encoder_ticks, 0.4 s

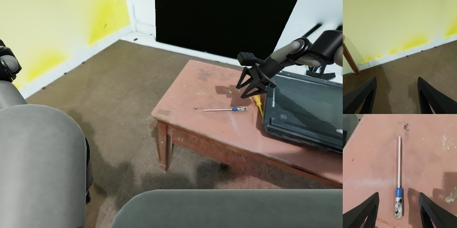R joints -48 63 -44 -101 18 12 -72, 517 -189 99, -2 53 -85, 100 5 1, 49. L joints -8 15 46 -125 5 60 -1, 512 580 245, 71 67 -21, 67 -74 -10, 50. Torso joints 258. Base. Camera 63 61 482, 67 -1 -74, 0 -100 1
1503,2760,1552,903,2251,2188,1225,49,1960,2214,2572,627,2102,2734,2033,50,258,0,0,2048

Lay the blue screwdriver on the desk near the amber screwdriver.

1496,2760,1545,903,2232,2201,1223,50,1960,2214,2572,627,2102,2734,2033,50,258,0,0,2048
